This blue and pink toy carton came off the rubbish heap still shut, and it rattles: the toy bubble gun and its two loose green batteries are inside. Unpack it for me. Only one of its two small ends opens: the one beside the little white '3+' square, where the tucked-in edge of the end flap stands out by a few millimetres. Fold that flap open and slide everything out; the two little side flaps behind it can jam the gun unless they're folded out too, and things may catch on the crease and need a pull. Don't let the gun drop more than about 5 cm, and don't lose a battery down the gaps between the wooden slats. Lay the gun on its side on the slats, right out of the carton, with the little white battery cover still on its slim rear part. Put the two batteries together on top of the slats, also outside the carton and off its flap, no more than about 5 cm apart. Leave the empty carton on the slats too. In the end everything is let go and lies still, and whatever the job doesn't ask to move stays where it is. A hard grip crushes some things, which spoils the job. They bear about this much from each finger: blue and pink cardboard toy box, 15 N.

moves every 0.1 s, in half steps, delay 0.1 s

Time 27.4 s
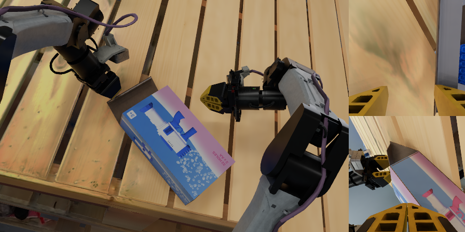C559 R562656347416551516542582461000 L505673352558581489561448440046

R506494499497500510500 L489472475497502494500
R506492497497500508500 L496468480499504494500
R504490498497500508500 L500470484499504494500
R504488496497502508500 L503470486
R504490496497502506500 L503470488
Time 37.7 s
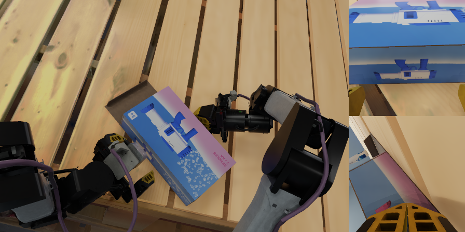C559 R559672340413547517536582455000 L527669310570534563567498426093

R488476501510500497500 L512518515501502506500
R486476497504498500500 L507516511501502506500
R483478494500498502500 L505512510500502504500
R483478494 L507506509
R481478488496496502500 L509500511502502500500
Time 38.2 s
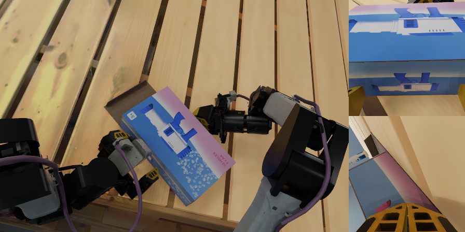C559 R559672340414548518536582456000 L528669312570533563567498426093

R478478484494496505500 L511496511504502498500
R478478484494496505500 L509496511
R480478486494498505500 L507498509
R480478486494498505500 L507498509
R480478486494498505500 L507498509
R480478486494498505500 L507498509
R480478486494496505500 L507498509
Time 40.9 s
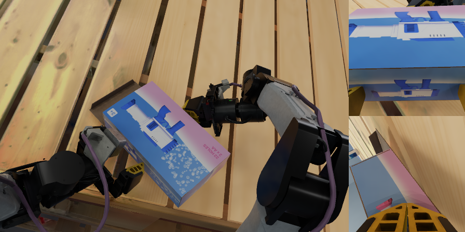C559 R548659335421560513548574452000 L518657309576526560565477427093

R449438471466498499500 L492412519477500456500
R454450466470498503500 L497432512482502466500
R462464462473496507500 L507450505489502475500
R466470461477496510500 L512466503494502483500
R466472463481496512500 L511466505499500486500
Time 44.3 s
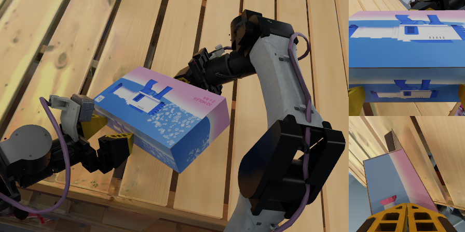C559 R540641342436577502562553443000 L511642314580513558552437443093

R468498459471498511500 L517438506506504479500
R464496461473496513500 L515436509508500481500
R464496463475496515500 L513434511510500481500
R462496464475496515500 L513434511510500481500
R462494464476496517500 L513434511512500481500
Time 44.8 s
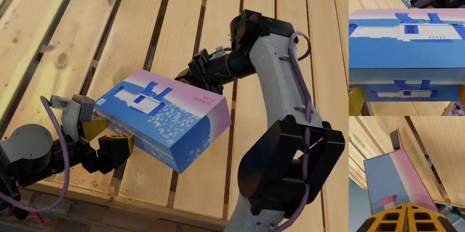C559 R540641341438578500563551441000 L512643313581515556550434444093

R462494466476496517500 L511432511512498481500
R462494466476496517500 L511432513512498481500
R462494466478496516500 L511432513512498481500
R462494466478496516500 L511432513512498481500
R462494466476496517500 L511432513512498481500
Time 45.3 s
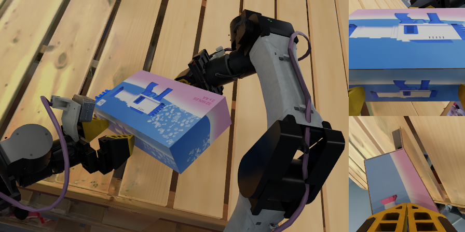C559 R540642341438578500563550441000 L512643313582515556550434444093

R470498459484496522500 L521446506519498492500
R477504452493496529500 L528458501526498501500
R483518449499496534500 L534472499533498513500
R479510456508496541500 L540480498538498518500
R473506469517494545500 L539482504540494520500
R469512475517492547500 L537482510540492520500
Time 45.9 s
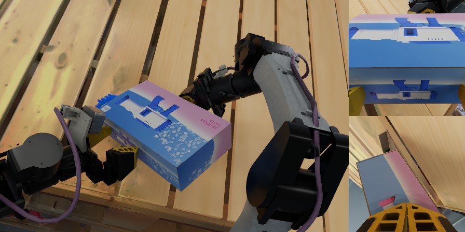C559 R545650335434575501559553439000 L515648310581521554556445438093

R464518482513488547500 L537482512538488516500
R462520484509486547500 L537478512536484514500
R460526484505486548500 L538474514535480512500
R462540480499486548500 L540474514533480511500
R464544480497486547500 L539478512531480513500
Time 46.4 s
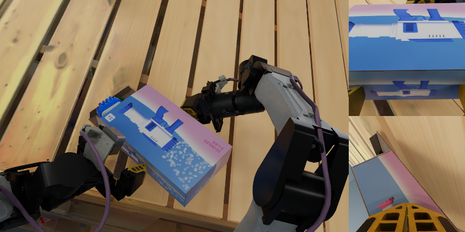C559 R547659335426567506555566449000 L519657307573532560568469433093

R464538480497486545500 L544478514529480511500
R458522486496476541500 L546476513521470506500
R453510491492466537500 L550474515514458501500
R447502493487458533500 L550472517510450495500
R442496488485454530500 L544482516506446495500
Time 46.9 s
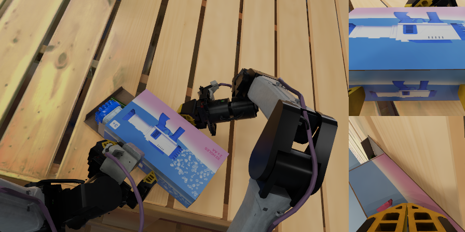C559 R548669338418557499553575459000 L524663306557537573581490442094

R448500479487464526500 L519506508502462500500
R459506472488478519500 L500528502498478504500
R471506477492488517500 L489530495497492506500
R481508492497494512500 L489528493497498506500
R501504490507492507500 L481504476
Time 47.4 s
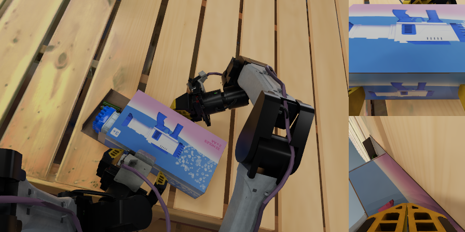C559 R544671341416553489554579473000 L527667305544539581589495455094

R521498486516486502500 L470492459
R534490482528482497500 L456470466497512512500
R549486483537480492500 L448448479498522520500
R549478487545478487500 L448440501497532526500
R546468493552476483500 L451452509496540537500
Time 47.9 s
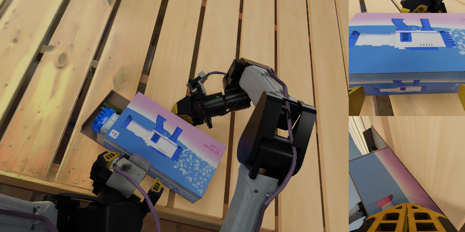C559 R547670338417555487556582488000 L524657301551539577585492447094

R536464500556476482500 L453478509495548545500
R532468503558474482500 L456496502493554551500
R533472507558474482500 L460508502491556551500
R533476507558476482500 L468510501491558549500
R535476506560476482500 L474506505491560545500
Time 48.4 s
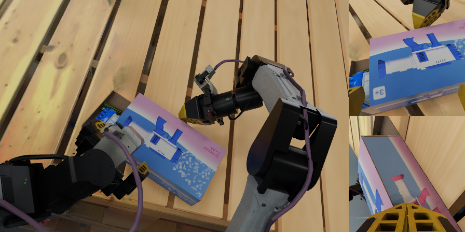C559 R550663336423564493561576520000 L516648308560550563570506429094

R537476506562478482500 L476504504490562541500
R537476504562476480500 L477506506488562537500
R539478504564478479500 L478508504488562535500
R538482498564476479500 L478512504488564535500
R540484494564476479500 L478518502486564536500
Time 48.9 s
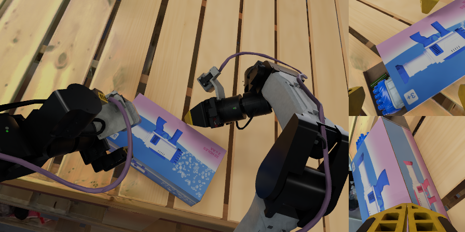C559 R553659331428570501562563546000 L511645317563562546548514414094

R541486490564476479500 L476520500483564534500
R541486486564476479500 L476518500483562532500
R540486482566476479500 L474518499483562532500
R540486482566476479500 L474520497483562532500
R540490476566476479500 L471522495481560532500
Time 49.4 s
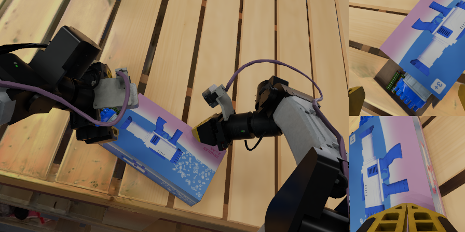C559 R556656322433573513558541571000 L508644326561575524517517403094

R539496470566476479500 L469524495479560530500
R534502462560478480500 L469524491479556530500
R529504467552482483500 L468524485479550526500
R524502479545484485500 L471522475478542522500
R520498502535488490500 L471520477478540522495
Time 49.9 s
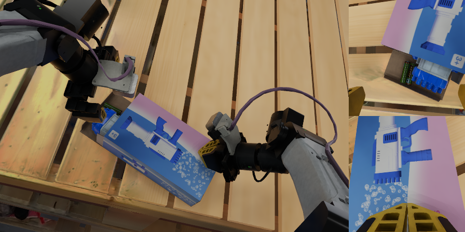C559 R560657310437573526551515585000 L505646334551586505485515402094

R516494516525492493500 L474520481478538520495
R515492525520496496500 L474518485478536520500
R512492523516500498500 L475518474480526516500
R512492523516500498500 L475516470480522516500
R512492521514502499500 L473514473482520516500
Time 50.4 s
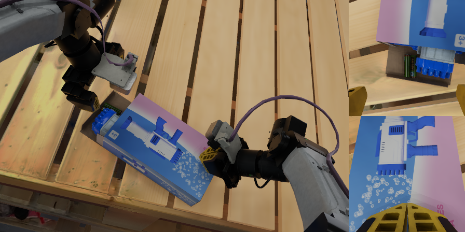C559 R561657309438573528547506588000 L503648338544590493465510407089

R510492517512502499500 L474514483482518518500
R505494512508500499500 L472516485482518518500
R503494508 L472516483480518520500
R502496504 L473514477480514518500
L477512470481510514500
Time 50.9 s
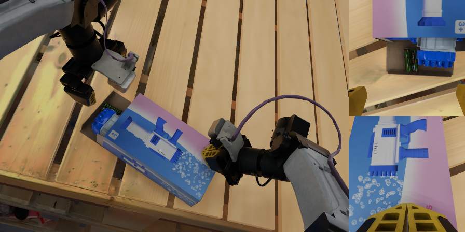C559 R562657311438572532547501588000 L502649341538592489454508411089

L476512464481506512500
L478510466481502510500
L481508468481500510500
L483508470483500510500
L485508473485500508500
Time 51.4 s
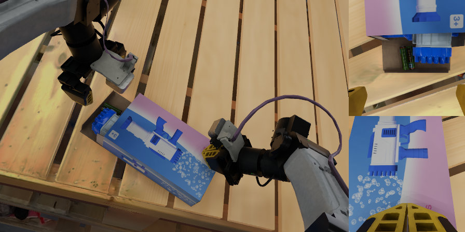C559 R562656311438571532547501588000 L501649340535593485451504413089

L490506477488500505500
L492502485492500503500
L495502490
L497502494
hold
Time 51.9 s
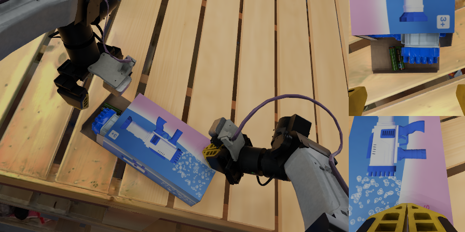C559 R562656311438571533547500588000 L499650337532593480451498413089

hold
hold
R496508498 L499528486498502496500
R496516500 L497556472495502492500
R496516500 L498548476497502490500
R494522499 L513536489505502487500
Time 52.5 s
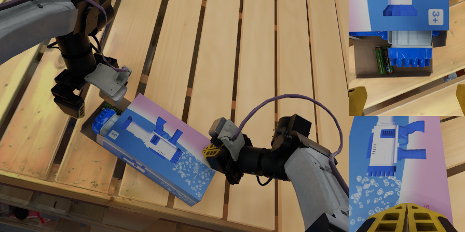C559 R562656311438571533547500588000 L497658332529592474451491413089

R492530497 L528522503512502483500
R491528495 L528514501513502485500
R495530492494504501500 L532514499511500487500
R495530492492504501500 L537510504511500487500
R497532488490504499500 L538514500511500489500
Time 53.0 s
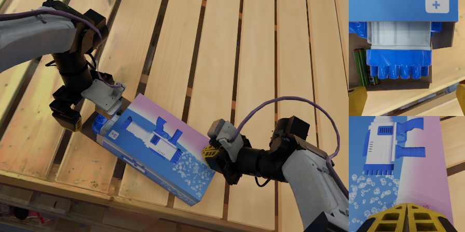C559 R562658311439571534548499588000 L497667331531591473451492413089

R497528490490502499500 L534508499509500489500
R501532486488502497500 L530508499505498491500
R504536483485502495500 L528504501505498491500
R506538479483504494500 L528504499503498492500
R504536479483502494500 L526506495501498494500
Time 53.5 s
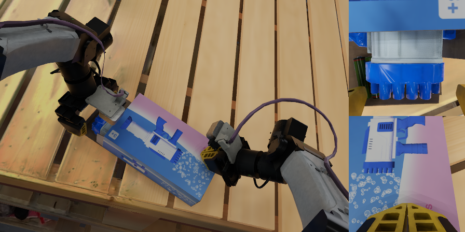C559 R562659311439572533548500587000 L500671330533591476450496414089

R504536478483502494500 L522502496501498494500
R506540475481504492500 L518500496
R509544473479504492500 L516498496
R509546471479504490500 L516496496
R507546471479504490500 L516494496500498496488
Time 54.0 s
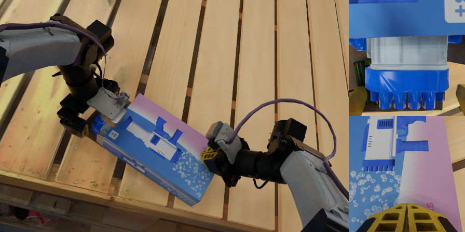C559 R562660311439572533549501587000 L501672330534591477450497413089

R507546471479504490500 L514494497500500496488
R507544471479504492500 L510496497500500496493
R507544471479504492500 L504496500
R505544471479502492500
R507544471479502490500
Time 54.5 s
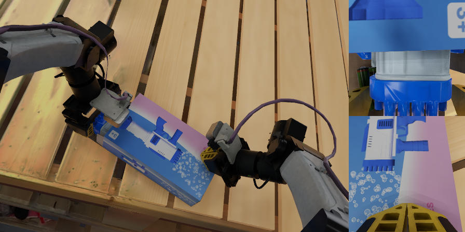C559 R563660311439572533549501587000 L503672330536590477450498413078

R505544471479502492500 L498498500500500500472
R507544471479502492500 L498498500500500500472
R507544471479502492500 L498498500500500500485
R505544471479502492500 L498498500500500500492
R505544471479502492500 L500498500500500500492
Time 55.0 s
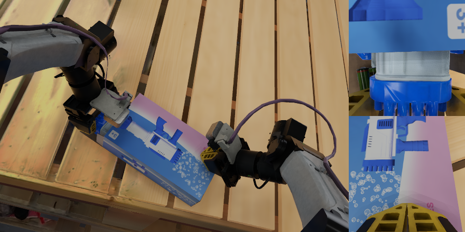C559 R563660311439572533549501587000 L503672330536590477450497413059

R505544471479502492500 L500498500500500500492
R507544471479502492500
R507544471479502492500
R505544471479502492500
R505544471479502492500
R505544471479502492500
R507544471479502492500
R507544471479502492500
R505544471479502492500
R507546469479502490500 L496490502502500502490
R507548467477502490500 L490484505
R506550465475502491500 L487484507
R506552463475502491500 L483482510
R508552463475502491500 L479482510
R508552463475502491500 L473484513
R506552463475502491500 L464484518
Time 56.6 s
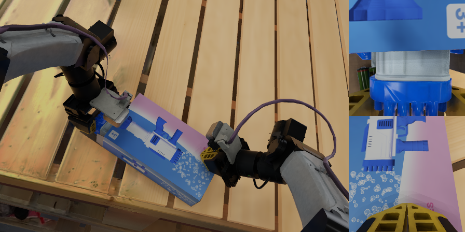C559 R562660311439572533549501587000 L503672330536590477450497413059

R506552463475502489500 L456484523
R508552463475502489500 L443484530
R512552465474504487500 L431486535
R516554464474504485500 L412490545503498508490
R521552466474504481500 L395492553503496508490
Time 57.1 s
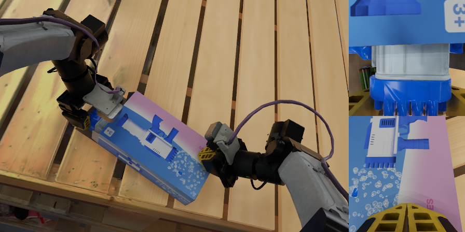C559 R560660310436569533548503588000 L499670331538589475448498414059

R525552467474504479500 L380496561503494510490
R527554469473504477500 L372502563503494512490
R527552469473504477500 L388508546501498510490
R527552469475504476500 L401510536501498508490
R527552469475502476500 L432508519
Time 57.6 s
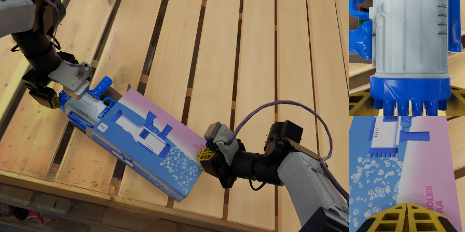C559 R560660310435569533548504588000 L479668342538590479454499411058

R527552469475502476500 L431508509498498504490
R527552469475502476500 L426510504496494502490
R527552469475502476500 L432510499496494502490
R527552469476502478500 L417510498496490502490
R527552469476504478500 L417508492494490503490
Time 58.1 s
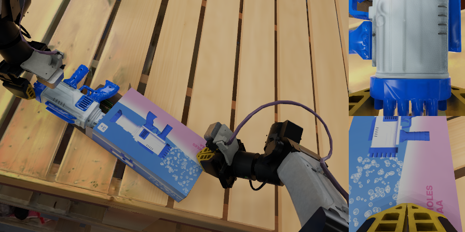C559 R560660310435569533548504588000 L465668345539591483461499408058

R527552469475502476500 L429506491496494502490
R527552469475502476500 L424500484496488500490
R527552469475502476500 L423494474496482500490
R527552469475502476500 L435490472496484500490
R527552469475502476500 L429478477500480500490
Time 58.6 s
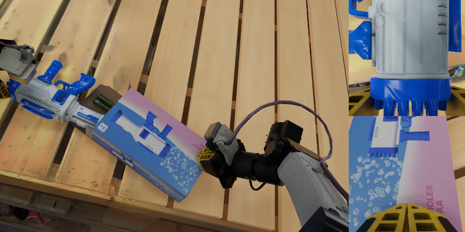C559 R560660310435569533548504588000 L450669344541590485472497404058

R527552469475502476500 L428470481502476498490
R527550469475502476500 L437474478500478498490
R527552469475502476500 L436478499500472498490
R527552469475502476500 L440482518498468498490
R527552469475502476500 L454484523498472498490
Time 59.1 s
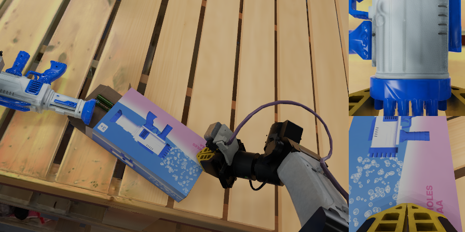C559 R560660310435569533548504588000 L436667343543590494489498401058

R527552469475502476500 L450486539498466498490
R527552469475502476500 L448498543496462496490
R527552469475502476500 L456506539493466495490
R527552469475502476500 L457510537493466495490
R527552469475502476500 L465510536495470494490
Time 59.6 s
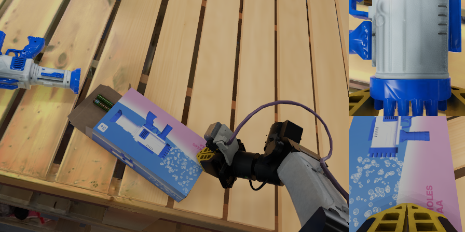C559 R560660310435569533548504588000 L425664351541591503509500400058

R527552469476502478500 L469510535497472494490
R527552469475502476500 L473510533497476494490
R527552469475502476500 L482516524499482494490
R527552469475502476500 L490522519499488494490
R527550469475502476500 L497526512501494494490
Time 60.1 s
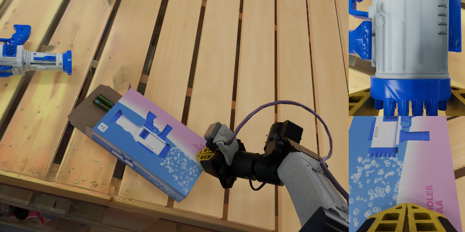C559 R560660310435569533548504588000 L420666355540591507523498403058

R527552469476502478500 L499528510501496494490
R527552469475502476500 L501530506499496494490
R527552469475502476500 L502532504499496494490
R527552469475502476500 L502532504499496492490
R527552469475502476500 L502526504499496494490
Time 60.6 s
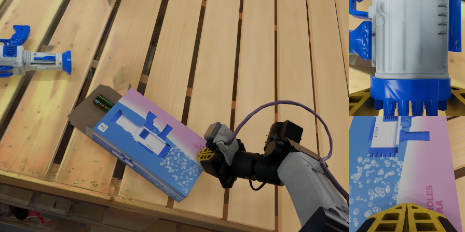C559 R560660310435569533548504588000 L419668356540591509524499403058

R527552469475502476500 L500522504
R527552469475502476500 L498520502
R527550469475502476500 L498520502
R527552469475502476500 L498520502
R527550469476502478500 L498518502
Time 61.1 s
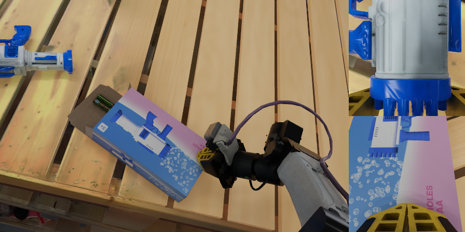C559 R560660310435569533548504588000 L420669356541591509525499403058

R527552469475502476500 L496514500
R527552469475502476500 L494508499
R527552469475502476500 L494506499
R527552469475502476500 L494504499
R527552469475502476500 L494504499
R527552469475502476500 L494504499
R527552469476502478500 L494504499
R527552469475502476500 L494504499
R527552469475502476500 L494504499
R527552469475502476500 L494504499
R527550469475502476500 L494504501
R527550469475502476500 L496502500
R527552469475502476500 L496502500
R527552469475502476500 L496502500
R527552469476502478500 L496502500
R527552469475502476500
R527550469475502476500
R527550469475502476500
R523530473482504480500 L498500498498500502525
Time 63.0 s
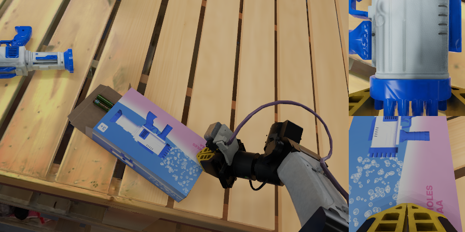C559 R560660310435569533548504588000 L420671357544590509526497403058

R520508480486506483500 L498500498498500500525
R516486484490506485500 L502462498502502496518
R513466489497506488500 L506424497503504490500
R513446491501506494500 L520392496503504490500
R514426499510506499500 L535376492503504490500
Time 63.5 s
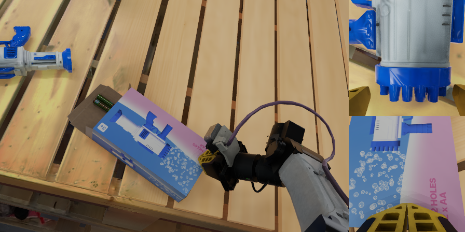C559 R561659308439573531550505587000 L416669357538592508527497404082

R520422502512504501500 L572396481501504490500
R522426500512500501500 L598412476501504490500
R519434494510498501500 L616428478503506490500
R517438490510496503500 L621444480503504490500
R515440488510496503500 L615452482503502490500
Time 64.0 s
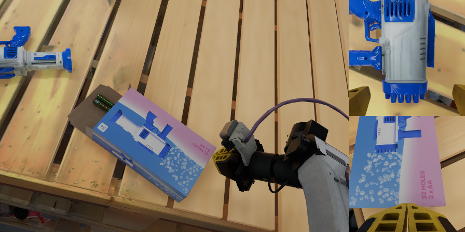C559 R566650306441573534554505584000 L426658356538592507526496404082

R515438488510494503500 L607454489507498489500
R515438488510494501500 L608450493509502491500
R515438488510494501500 L608450493509504491500
R517442486510494503500 L608450493509506491500
R507456491508494503500 L607456489509514491494
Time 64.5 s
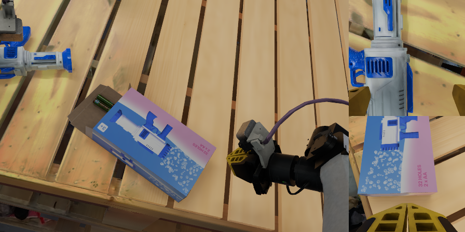C559 R571642303441573534554503584000 L445655354538592505524495403082

R500468496506496503500 L607460485507522491494
R492478501506496503500 L599462486507526491500
R494480505508496503500 L599464484507534493494
R497480508508496501500 L597464486507542493494
R497480508508498501500 L597466486505548493491
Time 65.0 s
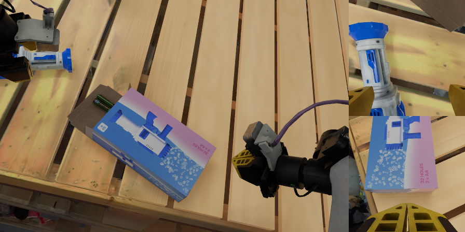C559 R572640302440573533552504585000 L464653352538593500509497400072

R497482508508498501500 L595476482503554494494
R497488506506500503500 L592486477497556494491
R496490504 L589490471498558496494
R496492504 L564486475497544494500
R498494502 L559482472497540494494
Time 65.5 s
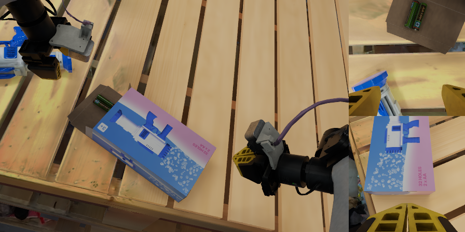C559 R572638302439572535552502586000 L479652352535593492482498402061

L553482472497538494494
L556482476497538494500
L546484475495532492500
L544486473495530492494
L538484474495526492494
